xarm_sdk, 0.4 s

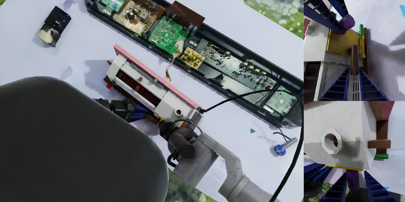R 225 -82 99, 21 35 -91, -9 -92 -37, 35. L 234 6 65, 45 -75 -48, -70 3 -71, 20. Camera 145 -71 989, 15 10 -98, 54 -84 0
right.set_servo_cartesian([224.9, -82.3, 98.8, -157.7, -9.3, -9.6])
right.set_gripper_position(291)
left.set_servo_cartesian([234.3, 6.2, 65.5, -123.9, -31.0, -129.8])
left.set_gripper_position(161)

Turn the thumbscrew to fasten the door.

right.set_servo_cartesian([225.2, -73.9, 104.5, -188.6, -10.2, -3.4])
left.set_servo_cartesian([234.5, 6.1, 65.7, -123.9, -31.0, -129.8])
left.set_gripper_position(154)
